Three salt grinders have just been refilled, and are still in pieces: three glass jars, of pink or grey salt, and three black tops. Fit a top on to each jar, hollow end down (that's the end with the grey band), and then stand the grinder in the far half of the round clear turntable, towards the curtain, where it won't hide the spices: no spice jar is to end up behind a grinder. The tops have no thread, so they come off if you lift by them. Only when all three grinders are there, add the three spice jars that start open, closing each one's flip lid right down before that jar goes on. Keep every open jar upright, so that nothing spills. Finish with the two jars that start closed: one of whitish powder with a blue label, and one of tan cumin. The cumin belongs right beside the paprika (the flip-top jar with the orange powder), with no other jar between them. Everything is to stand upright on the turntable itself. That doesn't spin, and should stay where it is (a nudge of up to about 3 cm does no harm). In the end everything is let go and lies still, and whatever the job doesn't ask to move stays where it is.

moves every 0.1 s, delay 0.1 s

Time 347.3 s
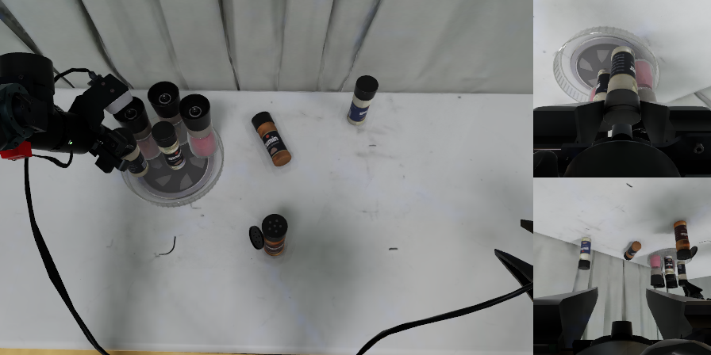C564 R573622286448557563423500436054 L438651337534586537424502565040

L499510498
L499506499
L499506499
L499507499
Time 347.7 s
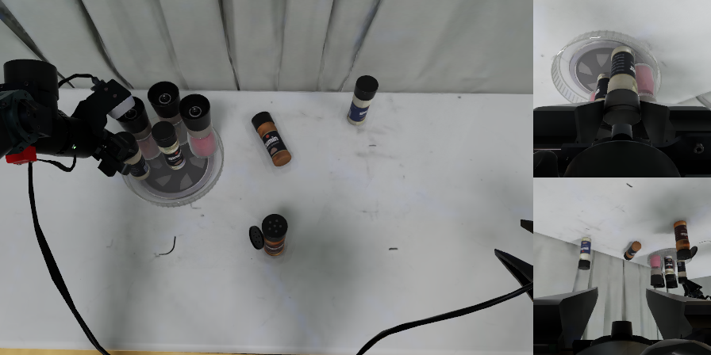C564 R573622286448557563423500436054 L438653337534586537424502565040

L499506498
L499503498
L499501499500500500514
L499501499500500500512
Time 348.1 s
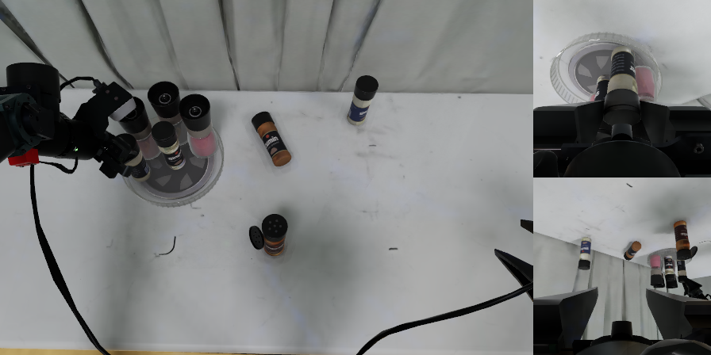C564 R573622286448557563423500436054 L438654337534586537424502565042

L499501499500500500508
L499502498
L499502498
hold
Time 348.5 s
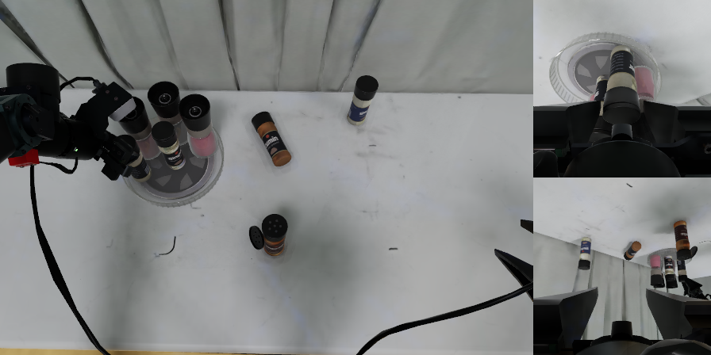C564 R573622286448557563423500436054 L438654337534586537424502564051

hold
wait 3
R493505501500497501513 L498494497
R487509503500494502513 L497488495
R476516506501490504507 L494479488500498500500
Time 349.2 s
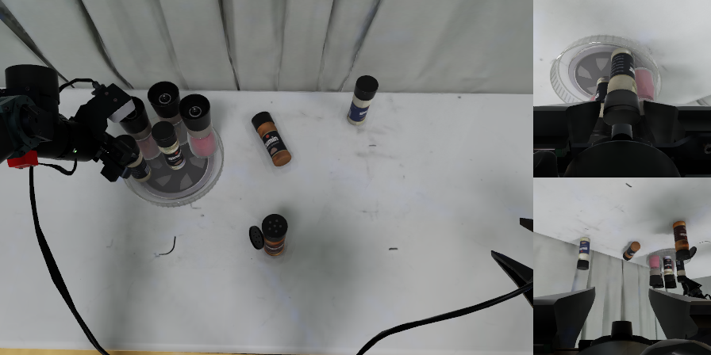C564 R571623287445558561425499434066 L437653336534587537423502564051

R470519508503487505500 L493475482500497499500
R472516508503487505500 L493478481500496499500
R474515508503488505500 L494481476500493499500
R472515507503488505500 L495482470501491499500
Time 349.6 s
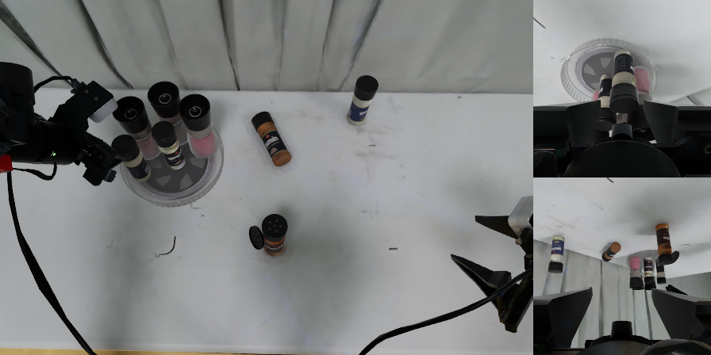C564 R561631289434554552437496423066 L434645328532586539421502561051

R471517507503487505500 L493480469502489499500
R481510505503491504500 L494485482502492500500
R481510505503491504500 L494486482501492500500
R476512506503489505500 L493485474501490500500
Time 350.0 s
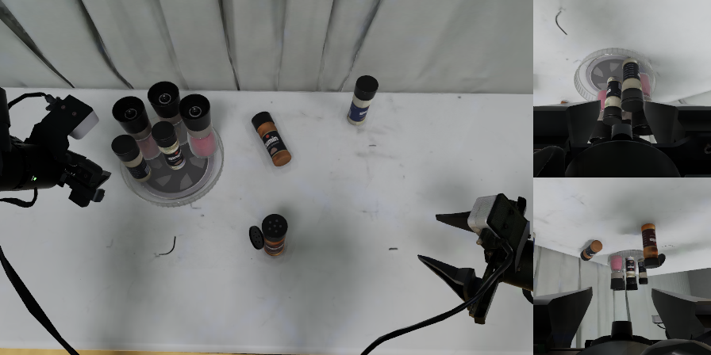C564 R553636292425550544447496415066 L432640319529585543415502553051

R471516506503487506500 L491480469502489500500
R481510504503492504500 L493486480502492500500
R481509505503491504500 L494487480501492500500
R476512506502489505500 L493485473501490500500
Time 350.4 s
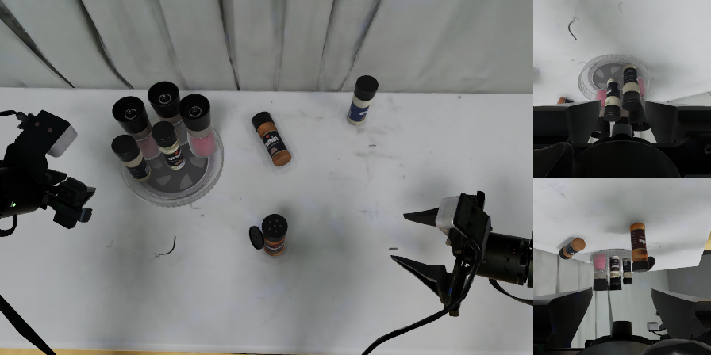C564 R545642294418546535459496409066 L430634309524584548410501543051

R471517505502487506500 L491480468501488500500
R480511502501492505500 L493487478501491499500
R481509504502491505500 L494489477500492499500
R476513505502489506500 L493485471501490499500
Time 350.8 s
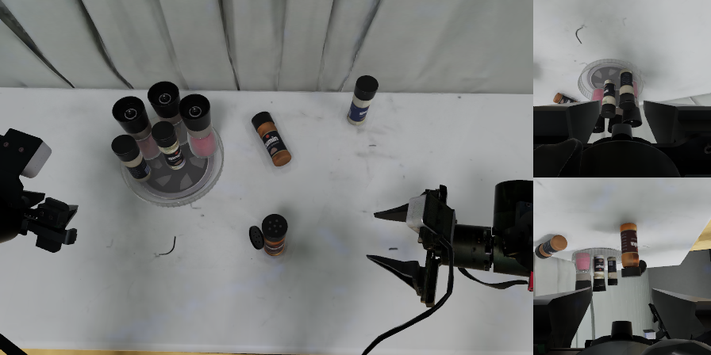C564 R536648297412541524471496404066 L427629299519583552406501533051

R471517504502487506500 L492481467501489500500
R480510501501492504500 L495488478500492500500
R479511502501491505500 L496492482500493500500
R474516505501488506500 L495492482500493500500
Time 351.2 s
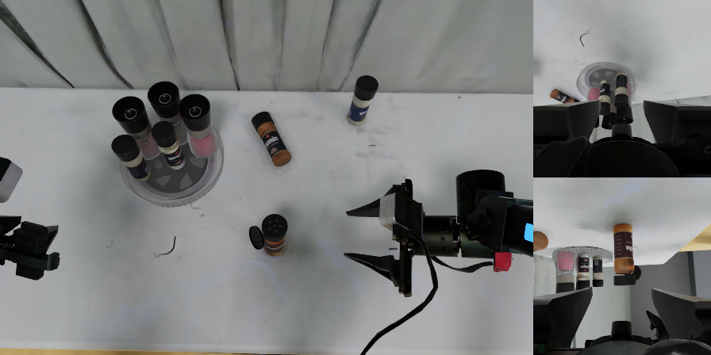C564 R528653299408537513484497401066 L426623290514582555403501523051

R471519502500487506500 L495490482500494500500
R474516501500488506500 L497494490500496500500
R477513501500489506500 L499498495
R480512499500491505500 L499499498
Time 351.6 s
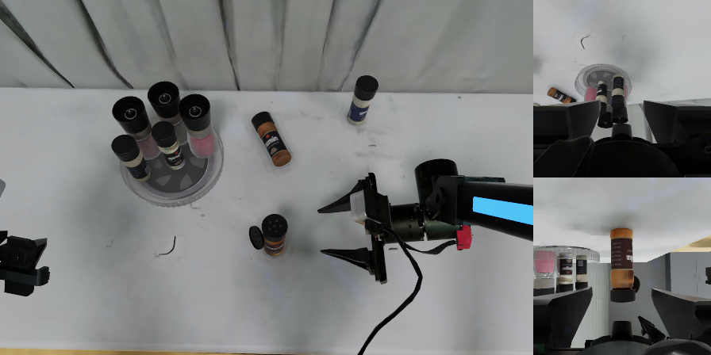C564 R518661302405532499501499400066 L425621286512582556402501519051

R483510498499493504500 L499498499
R487508499499494504500 L499498499
R492504497498496503500 L498498499
R493503496498497503500
